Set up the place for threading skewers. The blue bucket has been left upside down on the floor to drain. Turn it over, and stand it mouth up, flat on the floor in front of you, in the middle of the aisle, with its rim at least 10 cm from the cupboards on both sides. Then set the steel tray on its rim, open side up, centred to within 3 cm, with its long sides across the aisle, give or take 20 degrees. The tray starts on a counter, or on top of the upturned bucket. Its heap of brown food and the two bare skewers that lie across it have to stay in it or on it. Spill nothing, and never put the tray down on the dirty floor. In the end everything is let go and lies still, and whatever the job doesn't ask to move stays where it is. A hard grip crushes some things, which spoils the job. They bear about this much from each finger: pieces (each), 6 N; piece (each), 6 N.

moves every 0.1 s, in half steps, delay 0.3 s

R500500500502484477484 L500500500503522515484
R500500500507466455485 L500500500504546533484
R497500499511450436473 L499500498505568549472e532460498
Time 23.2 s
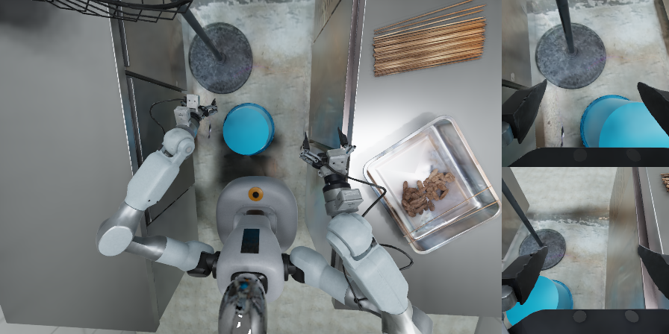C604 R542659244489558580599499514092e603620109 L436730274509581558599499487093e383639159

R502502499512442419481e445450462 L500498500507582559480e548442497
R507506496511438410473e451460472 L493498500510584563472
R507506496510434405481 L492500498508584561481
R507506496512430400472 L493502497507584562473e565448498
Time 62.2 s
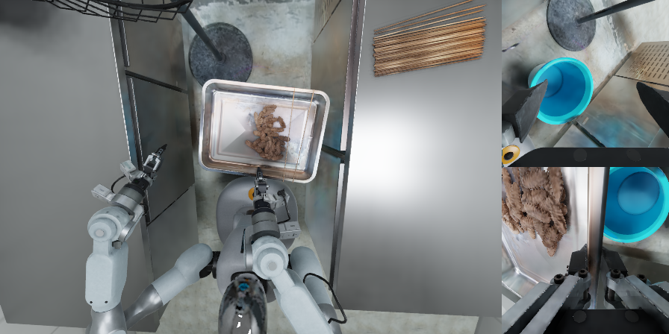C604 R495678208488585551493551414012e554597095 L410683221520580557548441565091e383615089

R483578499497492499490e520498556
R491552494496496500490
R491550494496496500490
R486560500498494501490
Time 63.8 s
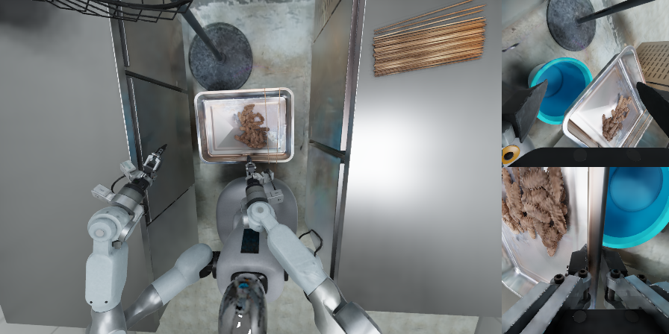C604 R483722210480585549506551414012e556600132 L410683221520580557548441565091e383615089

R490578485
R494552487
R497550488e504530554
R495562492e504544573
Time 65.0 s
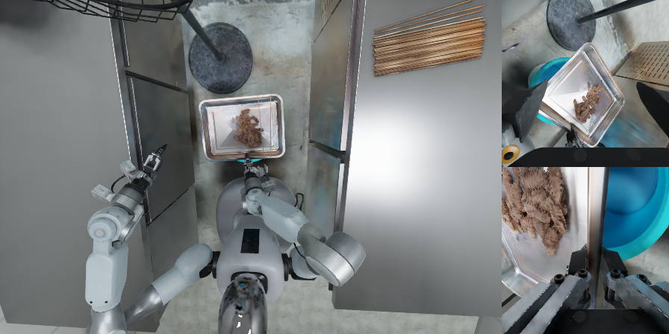C604 R478757207479585548508550414012e550621168 L410683221520580557548441565091e383615089

R494576483
R499546487
R500536493e511550531
R498538494e514560536
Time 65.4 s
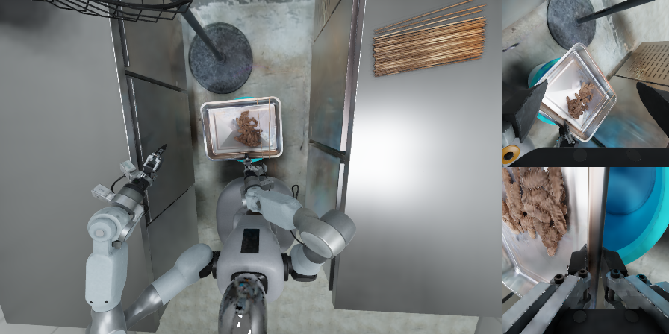C604 R477768205479586548508550414012e548631177 L410683221520580557548441565091e383615089

R499542487
R498534489
R500522496e511536517
R501520494e517536515
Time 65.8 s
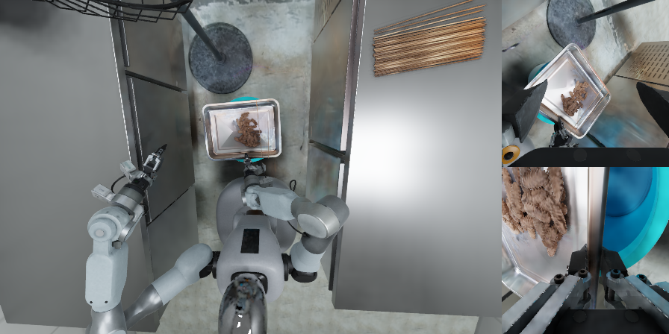C604 R476775203480586547508550414012e548641183 L410683221520580557548441565091e383615089

R501518494
R500516496
R501516497
R501516494e509526511
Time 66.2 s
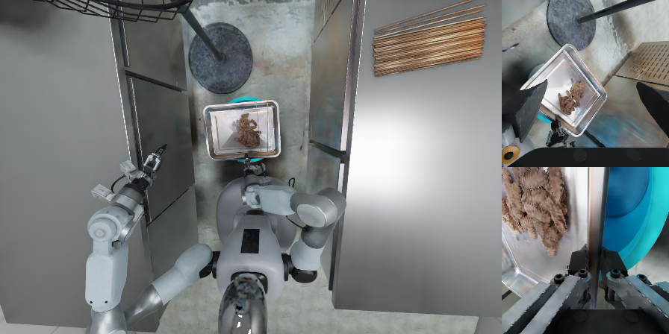C604 R476779203480586547508550414012e548647187 L410683221520580557548441565091e383615089

R501516494e512528511
R501510494
R501504497
hold
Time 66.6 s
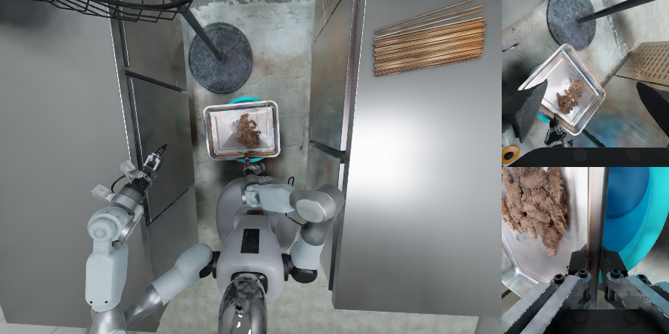C604 R475782203480586547508550414012e548650188 L410683221520580557548441565091e383615089

hold
R502500496
R502500496
R502500496
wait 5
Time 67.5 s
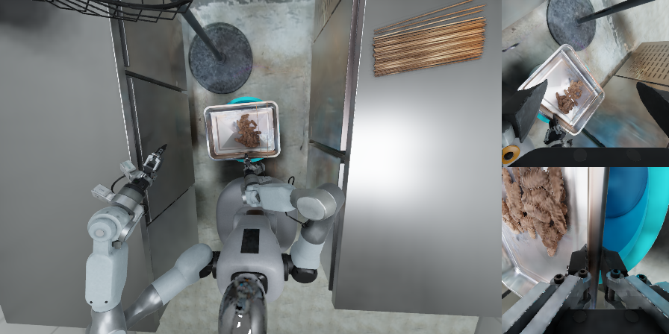C604 R475783202480586547508549413012e549653189 L410683221520580557548441565091e383615089

R508516502
R517530504
R523538506
R523538509
R514526507e514530507
R508518505e516528506
R503510501500502500528
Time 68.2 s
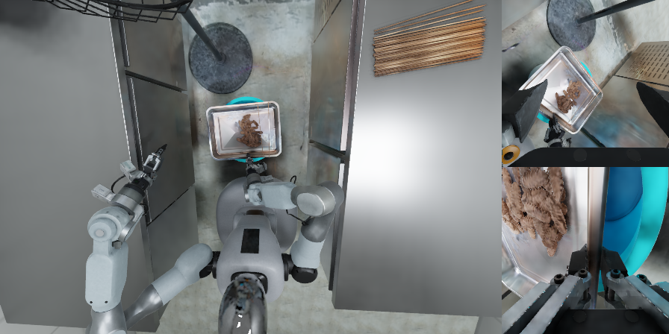C604 R478789203479586547508549414012e550656190 L410683221520580557548441565091e383615089

R504506500499500498528
R505504497497500499523
R507506496497502499508
R506508494
